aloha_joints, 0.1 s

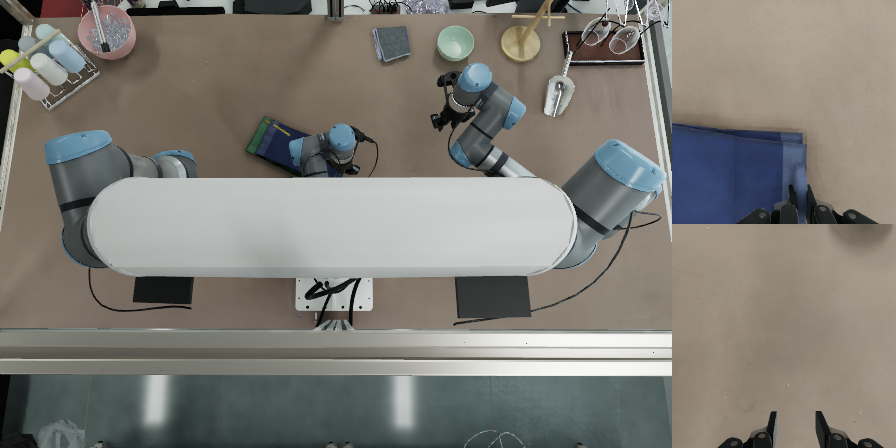R joints 51 -77 116 -96 123 38, 456 -372 178, 0 0 -100, 20 -98 0, 42. L joints -21 -141 -83 -90 -104 -51, 351 -27 35, -1 1 -100, -42 -91 0, 12. Camera -143 -22 1530, 20 1 -98, 0 -100 -1
[-0.364, -2.467, -1.445, -1.577, -1.809, -0.889, 0.13, 0.883, -1.352, 2.021, -1.667, 2.139, 0.655, 0.48]

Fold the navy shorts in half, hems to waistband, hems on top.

[-0.404, -2.466, -1.620, -1.396, -1.834, -0.850, 0.00, 0.883, -1.352, 2.021, -1.667, 2.139, 0.655, 0.48]
